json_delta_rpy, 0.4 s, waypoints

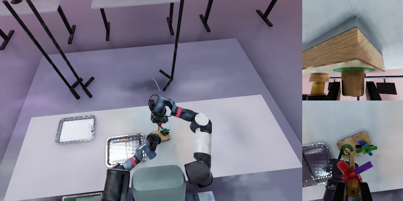R 406 -58 308, 1 0 -100, -16 -99 0, 17. L 383 -27 73, 65 -28 -71, 39 92 -1, 33. Camera -94 23 1422, 53 -3 -85, -9 -100 -2

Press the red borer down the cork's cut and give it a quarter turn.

{"right": {"position": {"x": -17.5, "y": 21.7, "z": -58.4}, "rotation": {"roll": -0.1, "pitch": 0.2, "yaw": 16.2}, "grip": 0.00}, "left": {"position": {"x": 0.2, "y": 1.3, "z": -1.5}, "rotation": {"roll": 0.0, "pitch": 0.1, "yaw": 0.2}, "grip": 0.00}}
